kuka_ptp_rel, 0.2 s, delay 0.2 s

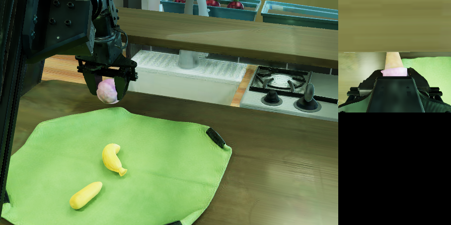R joints 15 48 -39 -3 72 14, 473 122 52, 16 1 -99, 2 -100 -1, 36. Camera -151 -199 404, 82 29 -49, 34 -94 0

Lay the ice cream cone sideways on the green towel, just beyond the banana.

PTP_REL {A1 0.12, A2 -0.46, A3 0.57, A4 -1.82, A5 1.46, A6 7.85}
GRIP(0.0)
